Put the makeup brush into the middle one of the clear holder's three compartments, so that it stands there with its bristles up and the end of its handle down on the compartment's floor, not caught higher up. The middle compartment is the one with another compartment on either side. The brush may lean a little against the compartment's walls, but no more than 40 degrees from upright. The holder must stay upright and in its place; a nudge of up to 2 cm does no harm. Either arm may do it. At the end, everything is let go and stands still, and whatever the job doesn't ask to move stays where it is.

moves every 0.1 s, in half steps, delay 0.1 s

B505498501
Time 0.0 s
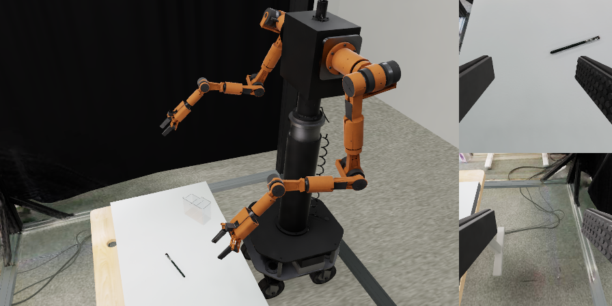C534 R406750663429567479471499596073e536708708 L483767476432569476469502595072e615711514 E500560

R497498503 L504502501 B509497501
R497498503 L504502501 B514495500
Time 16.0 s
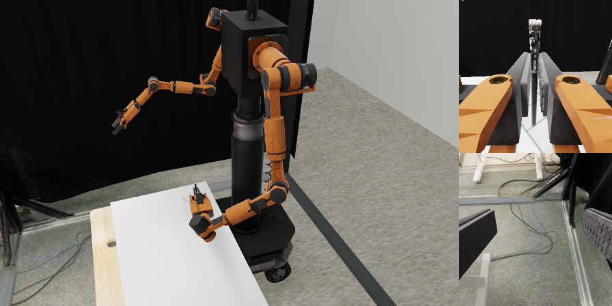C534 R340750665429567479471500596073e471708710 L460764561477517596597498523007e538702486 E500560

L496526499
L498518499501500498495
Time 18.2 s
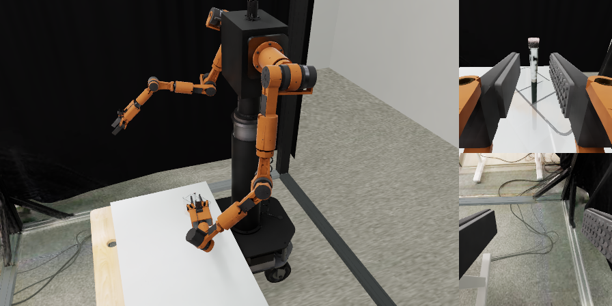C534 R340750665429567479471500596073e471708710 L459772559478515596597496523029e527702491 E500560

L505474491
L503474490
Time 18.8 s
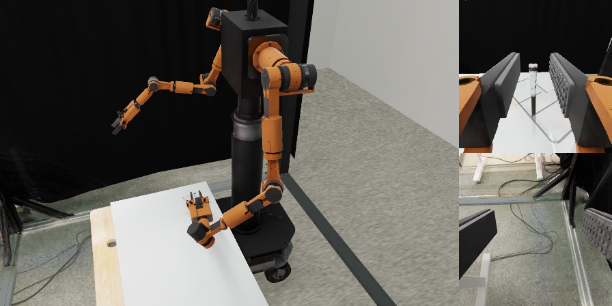C534 R340750665429567479471500596073e471708710 L460763557478515596597496523029e536701485 E500560

L504474493
L502480494
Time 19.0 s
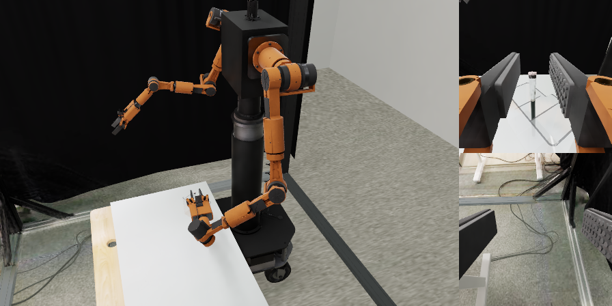C534 R340750665429567479471500596073e471708710 L460761556478515596597496523029e538701484 E500560

L501492496
hold
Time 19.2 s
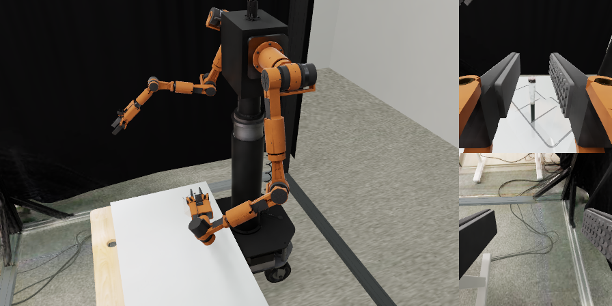C534 R340750665429567479471500596073e471708710 L460759556478515596597496523029e539701483 E500560

hold
hold
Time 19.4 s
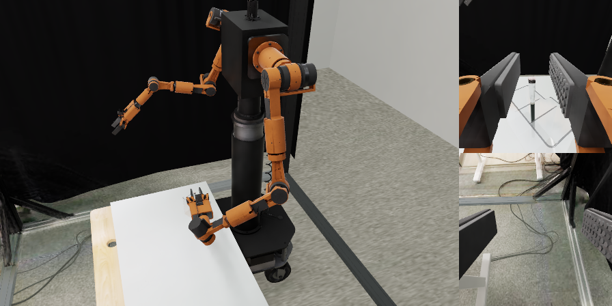C534 R340750665429567479471500596073e471708710 L460759555478515596597496523029e539701483 E500560

hold
hold
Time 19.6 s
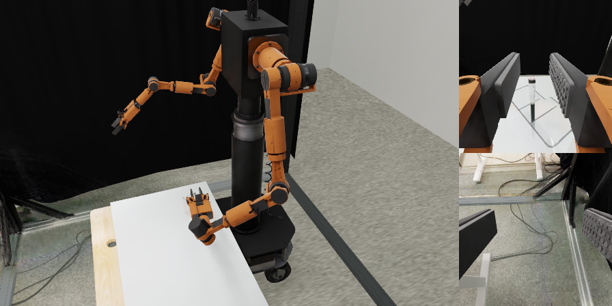C534 R340750665429567479471500596073e471708710 L460759555478515596597496523029e539701483 E500560

hold
hold
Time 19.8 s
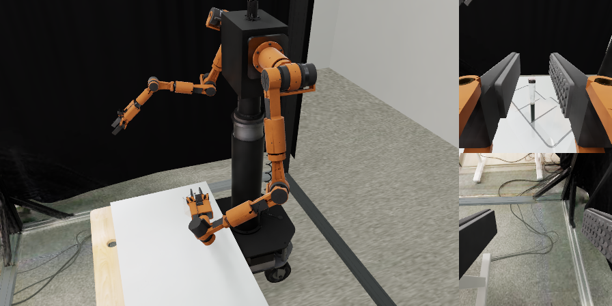C534 R340750665429567479471500596073e471708710 L460759555478515596597496523029e539701483 E500560

hold
hold
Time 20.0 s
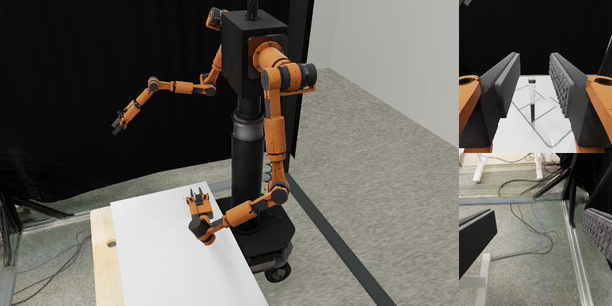C534 R340750665429567479471500596073e471708710 L460759555478515596597496523029e539701483 E500560

hold
hold
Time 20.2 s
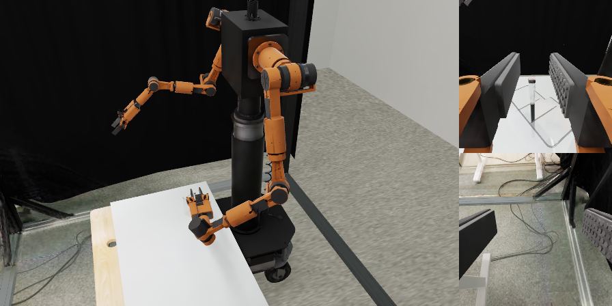C534 R340750665429567479471500596073e471708710 L460759555478515596597496523029e539701483 E500560

hold
hold
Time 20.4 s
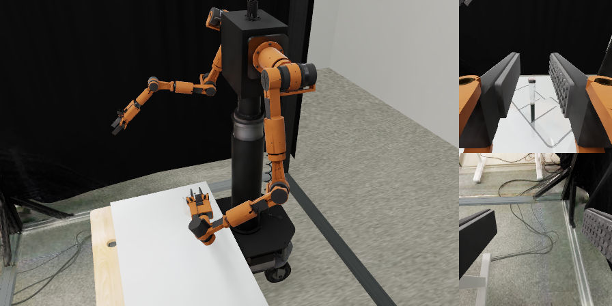C534 R340750665429567479471500596073e471708710 L460759555478515596597496523029e539701483 E500560

done
